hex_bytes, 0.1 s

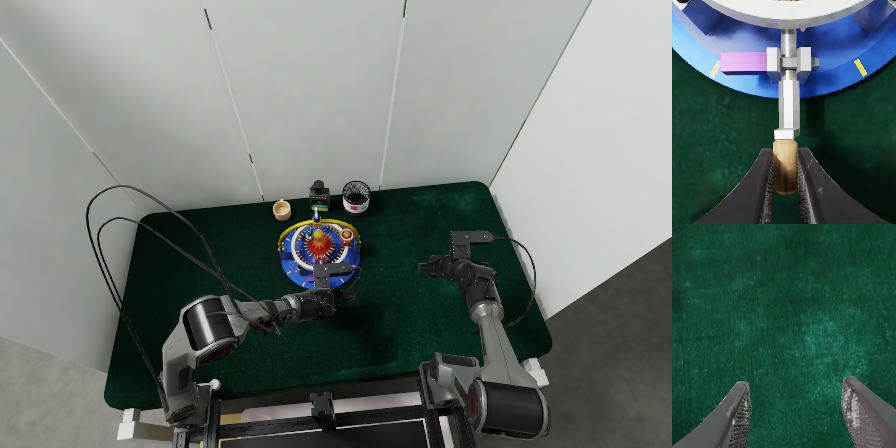R 269 869 425, -1 82 57, 100 0 1, 51. L -50 977 374, -6 90 42, 99 2 10, 12. Camera 1051, -1 85 53, 100 1 0

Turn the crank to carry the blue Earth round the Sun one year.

8008008008008008007A97F9826814800800800EF9
